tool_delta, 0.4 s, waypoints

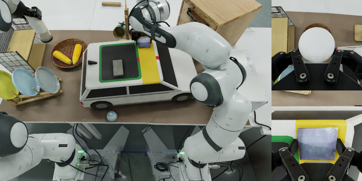R 36 737 723, 0 100 3, 100 0 10, 80. L -508 530 695, -2 82 57, 100 0 4, 62. Camera 979, -1 88 48, 100 2 0

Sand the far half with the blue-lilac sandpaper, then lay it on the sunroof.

R501500494500497500501 L500500500500500500460
